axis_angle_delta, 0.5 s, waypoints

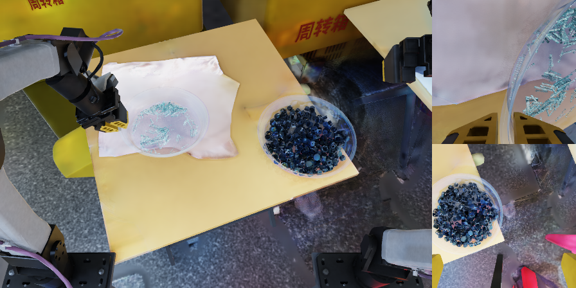R 267 -349 302, 45 0 -89, 0 -100 0, 92. L 310 216 82, 2 -40 -92, 18 -90 40, 8. Camera -125 4 716, 52 -1 -86, 0 -100 1

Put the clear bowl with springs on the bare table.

right position: 0.0 0.0 0.0; gripper: 9.3
left position: -11.5 0.5 0.1; rotation: -0.10 -0.26 -0.96 12.2; gripper: 0.0
